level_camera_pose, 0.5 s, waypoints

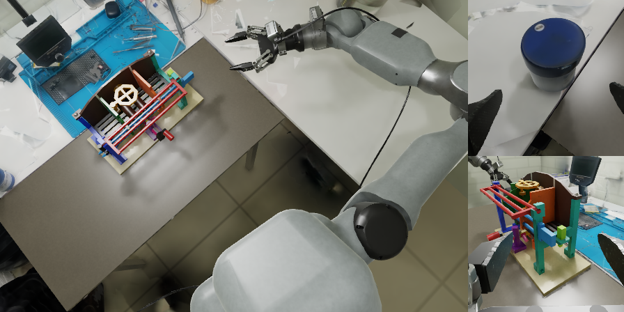R -11 860 509, -97 17 -16, -16 0 99, 80. L -688 1001 161, 11 71 70, 99 -1 -15, 94. Camera 1074, 0 96 26, 100 0 0
R497715377403517484484500599080 L328750290511571570599499485094

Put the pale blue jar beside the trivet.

L330758299517570569597500476095
